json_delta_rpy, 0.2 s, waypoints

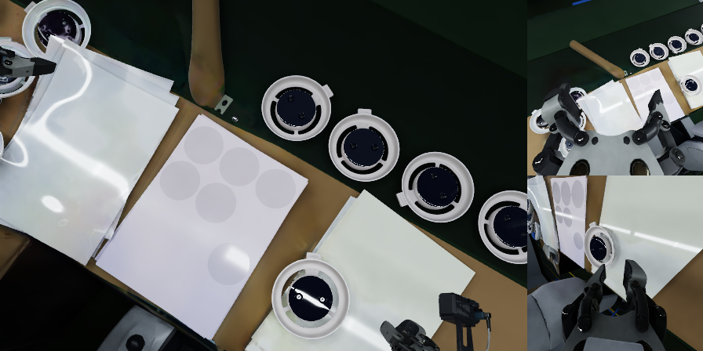R 274 -214 127, 26 60 -76, 20 -80 -56, 31. L 359 443 398, 77 -32 -56, -38 -93 1, 121. Camera 233 14 954, 19 11 -98, 50 -86 0

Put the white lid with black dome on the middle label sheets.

{"right": {"position": {"x": -10.1, "y": 10.6, "z": -12.5}, "rotation": {"roll": 2.1, "pitch": 2.5, "yaw": 0.5}, "grip": 0.25}}
